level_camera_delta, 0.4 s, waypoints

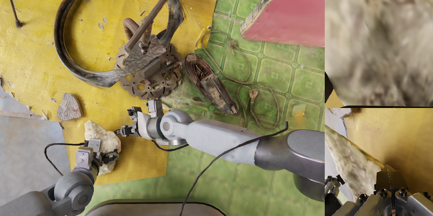R -153 856 -9, -74 67 -9, 66 75 10, 0. L -204 887 -64, 3 94 33, 99 1 -11, 101. Camera 909, 3 99 10, 100 -3 0

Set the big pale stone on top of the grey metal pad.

R492485485499498502500 L503493503507504498460
